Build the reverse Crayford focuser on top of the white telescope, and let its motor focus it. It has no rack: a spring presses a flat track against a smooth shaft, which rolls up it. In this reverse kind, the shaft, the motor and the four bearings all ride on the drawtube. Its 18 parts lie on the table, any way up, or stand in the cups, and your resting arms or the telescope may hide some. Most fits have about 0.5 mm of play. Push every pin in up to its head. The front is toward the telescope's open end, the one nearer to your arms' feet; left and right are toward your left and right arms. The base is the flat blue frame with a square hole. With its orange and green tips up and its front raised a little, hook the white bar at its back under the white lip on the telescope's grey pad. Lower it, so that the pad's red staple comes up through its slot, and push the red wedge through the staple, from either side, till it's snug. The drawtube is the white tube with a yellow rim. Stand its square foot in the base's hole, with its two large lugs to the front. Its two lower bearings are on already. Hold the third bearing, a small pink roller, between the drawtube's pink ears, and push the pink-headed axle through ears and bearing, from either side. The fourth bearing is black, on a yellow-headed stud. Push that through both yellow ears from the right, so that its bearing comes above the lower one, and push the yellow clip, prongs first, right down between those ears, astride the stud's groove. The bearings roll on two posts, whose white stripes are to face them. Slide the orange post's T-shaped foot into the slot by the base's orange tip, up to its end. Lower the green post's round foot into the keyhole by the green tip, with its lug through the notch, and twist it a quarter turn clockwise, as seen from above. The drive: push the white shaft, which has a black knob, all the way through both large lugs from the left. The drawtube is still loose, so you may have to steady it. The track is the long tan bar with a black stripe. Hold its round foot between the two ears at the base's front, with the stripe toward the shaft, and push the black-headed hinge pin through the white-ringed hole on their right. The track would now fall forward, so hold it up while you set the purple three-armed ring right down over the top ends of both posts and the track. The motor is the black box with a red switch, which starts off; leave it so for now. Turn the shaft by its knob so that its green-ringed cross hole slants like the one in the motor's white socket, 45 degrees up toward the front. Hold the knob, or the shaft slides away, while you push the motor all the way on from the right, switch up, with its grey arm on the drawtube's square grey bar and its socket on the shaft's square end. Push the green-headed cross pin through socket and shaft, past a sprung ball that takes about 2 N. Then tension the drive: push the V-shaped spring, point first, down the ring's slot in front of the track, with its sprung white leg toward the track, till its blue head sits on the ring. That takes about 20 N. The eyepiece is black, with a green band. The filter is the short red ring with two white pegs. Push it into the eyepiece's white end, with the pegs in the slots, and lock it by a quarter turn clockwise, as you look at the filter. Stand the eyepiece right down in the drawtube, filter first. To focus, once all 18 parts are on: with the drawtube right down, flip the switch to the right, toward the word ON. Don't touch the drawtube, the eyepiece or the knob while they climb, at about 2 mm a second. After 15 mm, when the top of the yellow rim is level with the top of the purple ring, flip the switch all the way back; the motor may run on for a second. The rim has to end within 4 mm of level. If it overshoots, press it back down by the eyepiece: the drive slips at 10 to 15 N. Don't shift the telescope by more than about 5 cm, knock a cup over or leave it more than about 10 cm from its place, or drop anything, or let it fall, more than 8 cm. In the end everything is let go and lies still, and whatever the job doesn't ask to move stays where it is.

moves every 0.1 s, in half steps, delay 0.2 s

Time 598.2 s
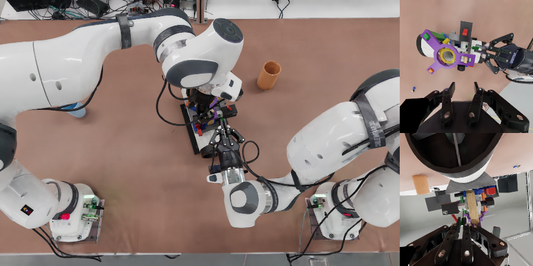C569 R519697341485499599402485485008e596602299 L495682338479598494542503409052e401597298

hold
hold
hold
R499502503
hold
hold
R501502502
R501502502
R499502503499502498492
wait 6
R499502503
R499504503
R499506503
R499506503
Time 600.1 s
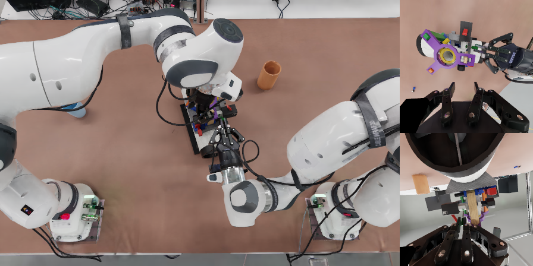C569 R519697341485499599402485485008e596602299 L495682338479598494542503409052e401597298

R497508504
R497508504
R496510502
R496510502
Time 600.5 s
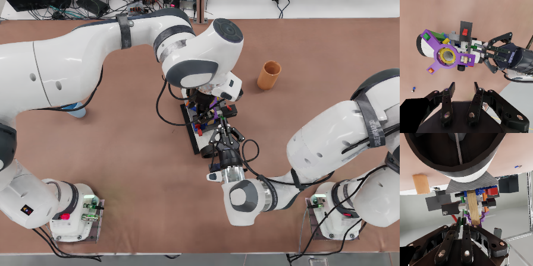C569 R520697342486499599402485486008e596602299 L495682338479598494542503409052e401597298

R496510500
R496510500
R496510500
R496510500
R496510500
R496510500
R496510500
R497510499
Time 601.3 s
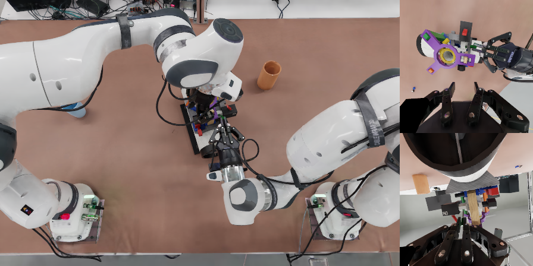C569 R519697343485499599402485485008e596603300 L495682338479598494542503409052e401597298

R497510499
R497510499
R497510499
R497510499
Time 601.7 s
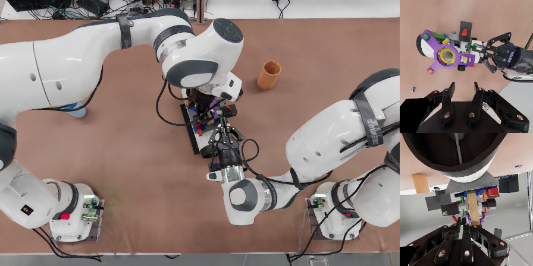C569 R519697342486498599402486485008e596603300 L495682338479598494542503409052e401597298

R497510499
R497510499
R497510499
R497510499
R499510498
R498510496
R498510496
R498510496
R498508496499500498492
R499508494
R499508494
R500506496
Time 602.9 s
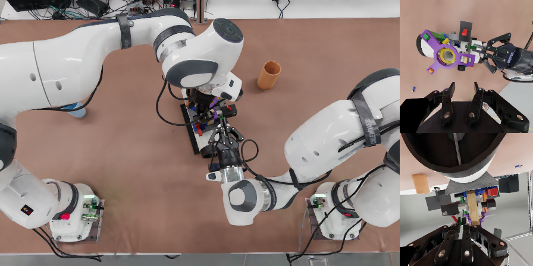C569 R519697342486498599402486486008e595604301 L495682338479598493542503409052e401597298

R501504497
R501496497
R502488495
R503488494
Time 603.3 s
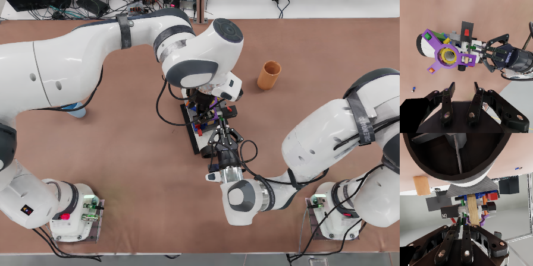C569 R519700342486500599402486486008e594605302 L495682338479598493542503409052e401597298

R503488494
R503488494
R503488494
R503488494
R504488495
R503490496
R503490496
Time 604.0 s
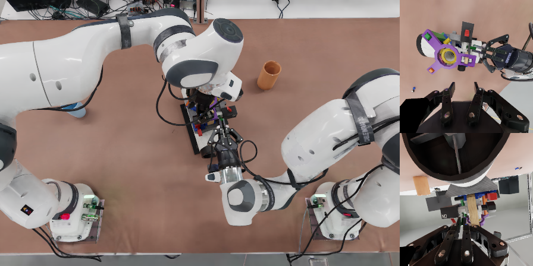C569 R519699342486499599402486486008e594605301 L495682338479598493542503409052e401597298

R504490498
R504490498
R504492498
R504494500
R504500503
R506504506
R506508508
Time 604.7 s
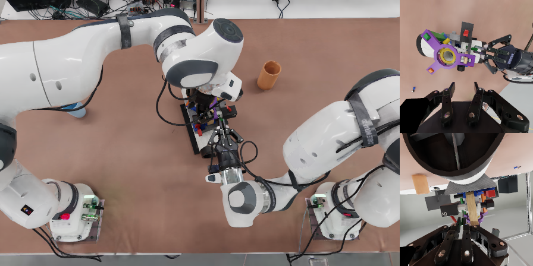C569 R518697341485498599402486485008e595604300 L495682338479598493542503409052e401597298

R506508508
R504508507
R502506508
R501506506
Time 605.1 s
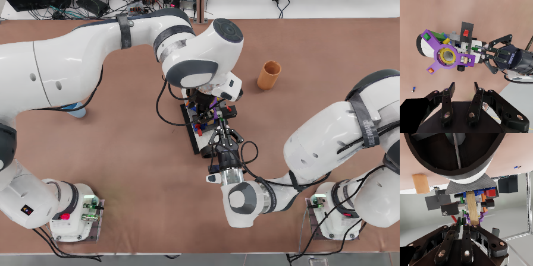C569 R519698341485498599402486485008e595604300 L495682338479598493542503409052e401597298

R500504504
R499504503
hold
hold
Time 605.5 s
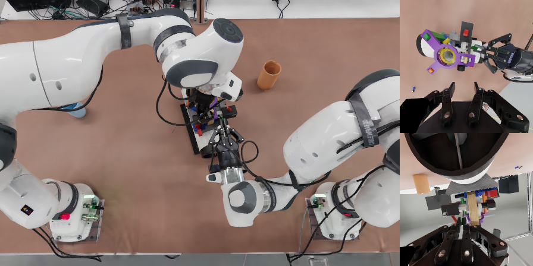C569 R519698341486498599402487485008e595604300 L495682338479598493542503409052e401597298

hold
hold
hold
hold
hold
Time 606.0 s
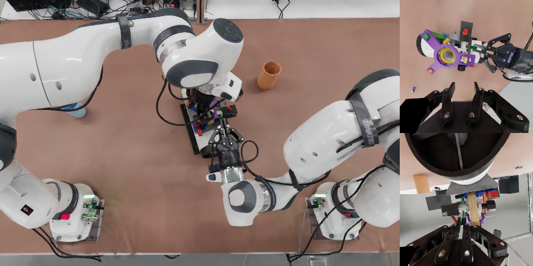C569 R519698342486499599402487486008e595604300 L495682338479598493542503409052e401597298

R497502499
R498502501
R496504502
R497506504
R497506504
R497508506
R497510506
R495510507501498502492
R494512506
R494512506
R491514505
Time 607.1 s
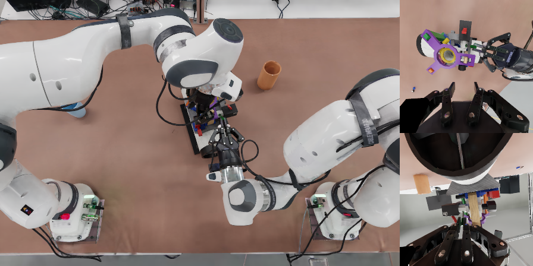C569 R520698342486499599402487486008e595604300 L495682338479598493542503409052e401597298

R491514505
R491514505
R490514503
R490514503
R492514502
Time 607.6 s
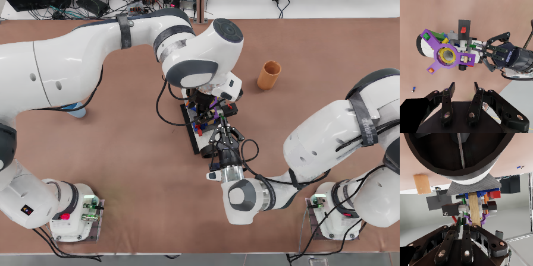C569 R520699343486498599402487486008e595604301 L495682338479598493542503409052e401597298

R495510498
R495506496
R497502495
R497498495
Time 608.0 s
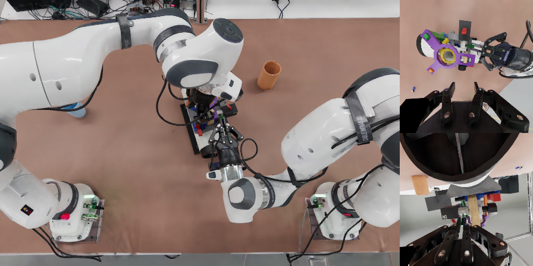C569 R519700344485498599402486485008e594605302 L495682338479598493542503409052e401597298

R497498495
R497498495
R497498495
R498498496
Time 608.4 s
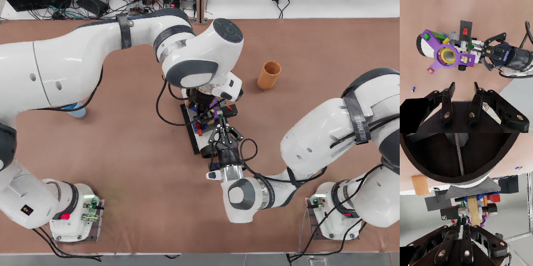C569 R519701344485498599402486485008e593605302 L495682338479598493542503409052e401597298

hold
hold
hold
hold
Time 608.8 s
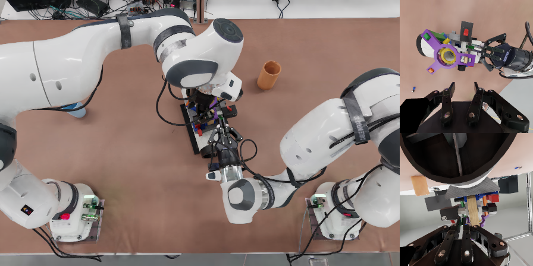C569 R518700343485498599402486485008e593606303 L495682338479598493542503409052e401597298

R501500502
hold
R500502504502502499492
R499504507
R499504507
R498506510
R498506510
R498508510
R498508510
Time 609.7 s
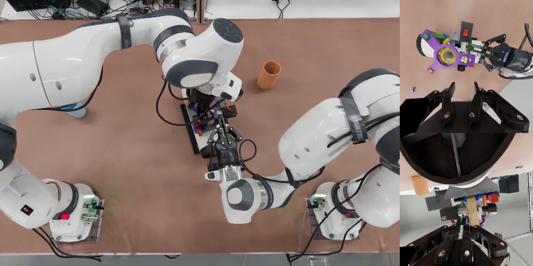C569 R518701344486498599402486486008e593606303 L495682338479598493542503409052e401597298

R498508510
R497510511
R498510513
R497510511
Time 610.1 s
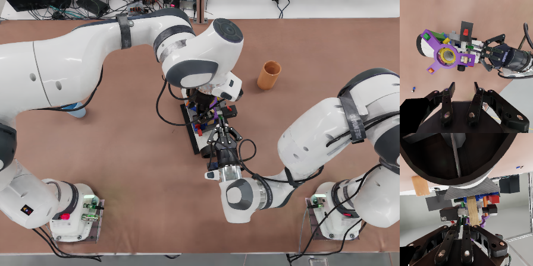C569 R518701344486498599402486486008e592607303 L495682338479598493542503409052e401597298

R497510511
R497510511
R497512511
R497510511
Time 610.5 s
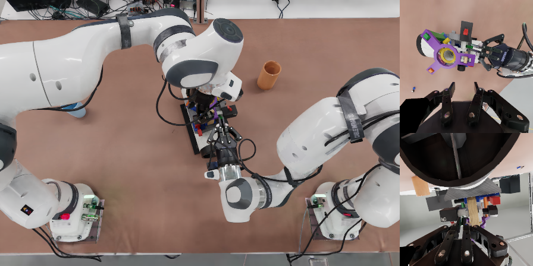C569 R518702345487498599402486486008e592607304 L495682338479598493542503409052e401597298

R497510511
R498508508
R498506508
R497506506
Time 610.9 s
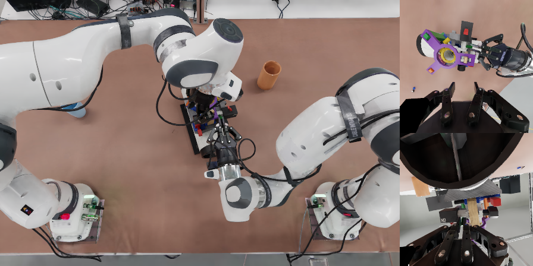C569 R518702345487498599402486486008e592607304 L495682338479598493542503409052e401597298

R497506506
R498506505
R498504505
hold
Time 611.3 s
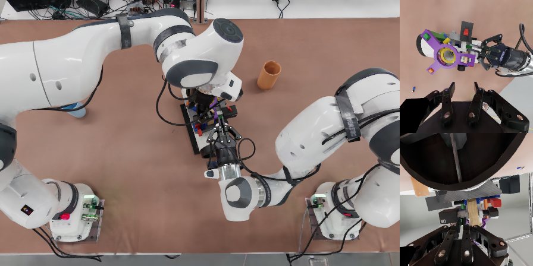C569 R518702346486497599402486486008e591608304 L495682338479598493542503409052e401597298

hold
hold
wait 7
R500504500498500501514 L484492513508486502500
R500504500498500501509 L468484529517474502500
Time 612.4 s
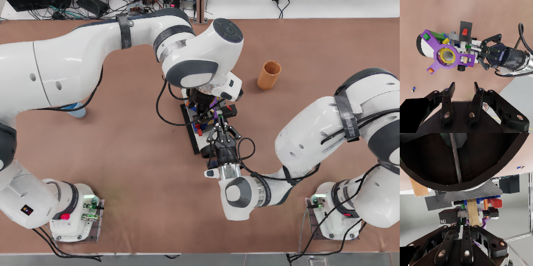C569 R518702346486497599402486486008e591608305 L495682338479598493542503409052e401597298

R500504500498500501509 L452480542524462503500
L441478550531456504500
R501490497 L434482556534454504500
R501484497 L431488557535454506500
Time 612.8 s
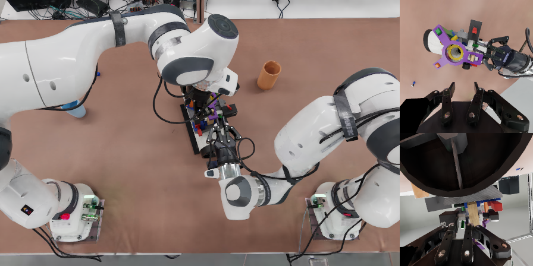C569 R518704346485498599402486485018e591608305 L491680342479598496553508415052e399596296

R502482483 L428494561535454506500
R505482468504500500500 L428500564535454506500
R521482455503504496500 L427506567534454504500
R540482444501508493500 L426510569534454504500
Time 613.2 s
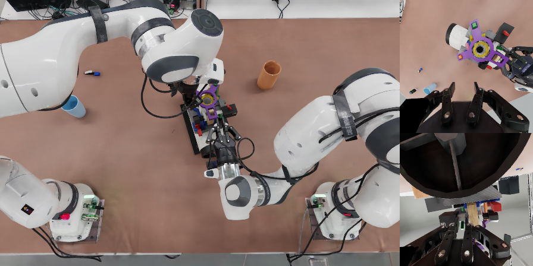C569 R517704346485498599402485485017e591608305 L481678350476597505570521432052e394593291

R542486455501508493500 L448508551525468505500
R564478475501514488500 L450510547524472503500
R585468498499520485500 L451510549525470505500
R591462508498520483500 L455510547524472503500
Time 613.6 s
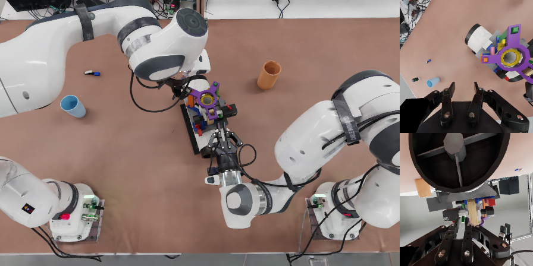C569 R519703340487499599402486487017e591608303 L471679358472595512582530451052e390591289

R598450513499522480500 L448514551525470505500
R606446516498522479500 L443516555525468505500
R601450514499520480500 L449516552525470505500
R602448513496520480500 L447518553524470503500
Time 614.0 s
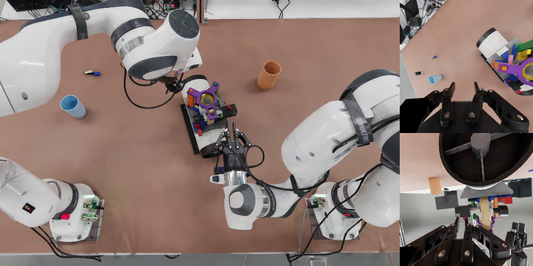C569 R529702340498503600400492498017e594604301 L464681365469594517588535467052e388591288

R609448512496520480500e592434385 L444520557525470505500
R604450512496520480500 L447518553524472503500
R608446510497520481500 L445522554525472505494
R612444510497522481500 L446522556525472505494
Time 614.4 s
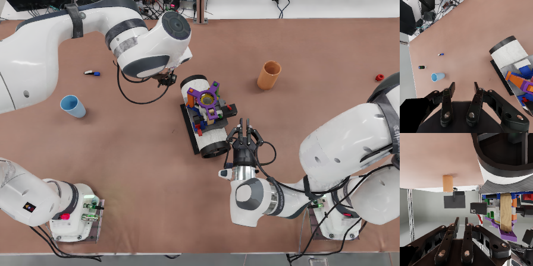C569 R541698342509507599400500509017e603598294 L455684372464591520591539485052e387591288

R614444509497524481500 L448524555525472505494
R616442508495524482500 L448526555524472503500
R616444506493526483500 L451530556524472503500
R619444506494526485500 L450534559524472503500
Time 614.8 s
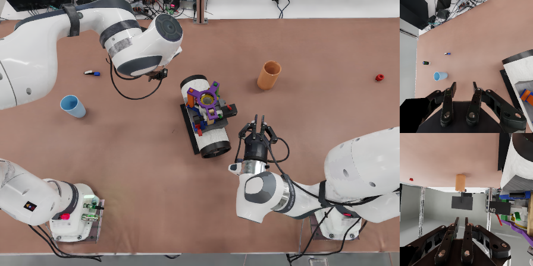C569 R555694343521512597402510520017e614592279 L446688379459588523591541502045e387591289

R592450503497520490500 L467526545518478504500
R590456499495520491500 L469532548518478504500
R596462494490522490500 L468536554520476503500
R607464492485526490500 L462544561522474504500
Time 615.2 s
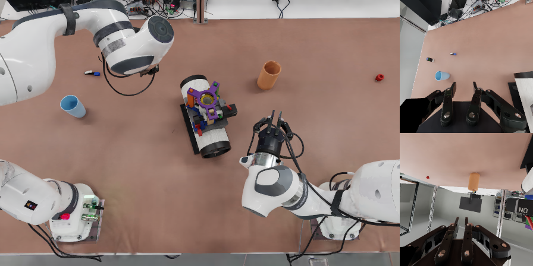C569 R569688345534513593407518532017e625591261 L436691386455586525589541520045e386591291

R582470492489520492500 L475540550515482503500
R583470490488520495500e575516437 L472544554516480505500
R590472486484524495500 L468546558519476506500
R601474485481526494500 L463548563521474505500
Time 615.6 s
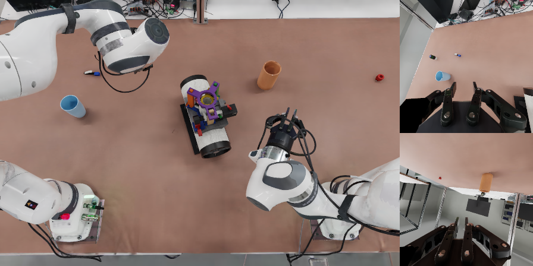C569 R581685345546516587412525541017e632592254 L429696391451583526585540533045e386592294

R606470482479530495500 L459556567522472504495
R608468476478532496500 L454562570522470504495
R599470474478530498500 L457560568522472504495
R596474471478530501500 L457562568522472504500
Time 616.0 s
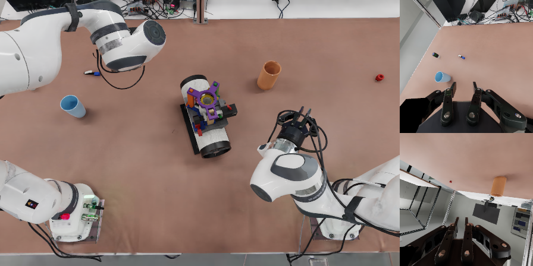C569 R594683344559523578420532551017e638593250 L421701398446580526579537549041e387593299

R592480469476530502500 L458564570523470506500
R585484468477528503500 L463560570523472506500
R579488465475528504500 L464562572523472506500
R574492460472530508500e552518479 L463566574523470506500
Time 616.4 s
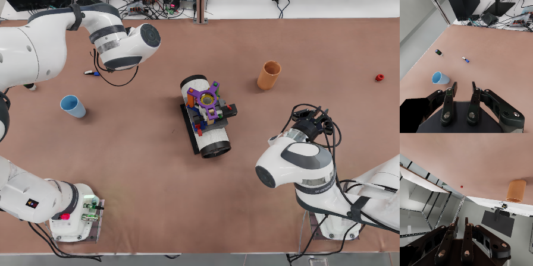C569 R604680343569528567428538558017e643595246 L412708403441577525570534562040e388595304

R568494461472528508500e547516482 L465564573522472504500
R558496460472528511500 L463568574522472504500
R550498457471528513500 L461572575523470506500
R541498458472526515500 L464570572523472506500
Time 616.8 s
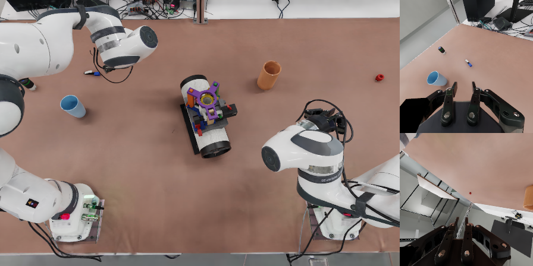C569 R614679340577536553437543564017e647596245 L404716410436574522559528576040e390599312

R534498457473528517500 L464574572523472506500
R527498458472528520500 L464578572524472507500
R523500458472528520500 L464574569524474507500
R516500462471528522500 L464578569524472507500
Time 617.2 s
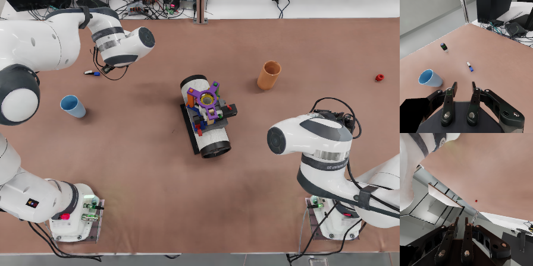C569 R620679336581544537443547567017e649596246 L396724416432571518546521586040e392604320

R509502461472528524500 L462582568524472507500
R505502463474526523500 L467578565524474507500
R497504465473526526500 L464584565524474507500
R488506465474526528500 L464586565524472507500
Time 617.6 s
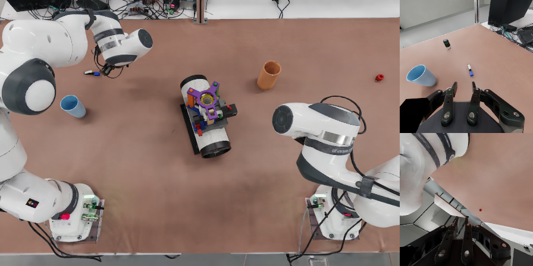C569 R622680332581555521448550569017e649596246 L388733421429569514531513594040e394611327

R485506467474526528500 L467582561524474507500
R472508469471528531500 L482564551517482507500
R461510469470530537500 L498546539512490505500
R446512475469532539500 L509528529506496503500
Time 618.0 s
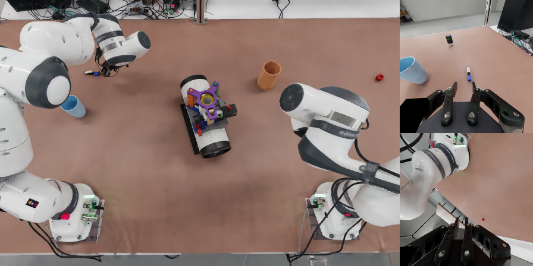C569 R622682329576565506451551571017e649595247 L381743427426566510517504598040e396619334

R435512480469532544500 L512518523506498503500
R421514488470530546500 L511514517
R410516496474530548500 L510514515
R403514505476528549500 L508516511
